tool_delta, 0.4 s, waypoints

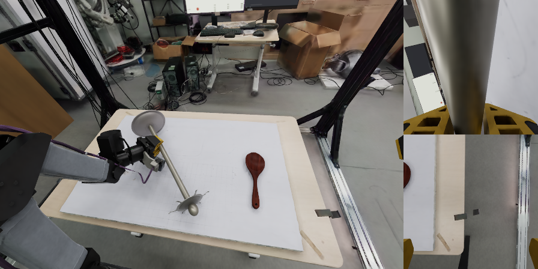R 389 256 161, 5 89 45, 99 1 -14, 93. L -204 485 403, 63 37 68, -36 92 -17, 19. Camera 555, -6 74 67, 100 8 0

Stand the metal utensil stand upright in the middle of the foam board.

L502498500501501500482
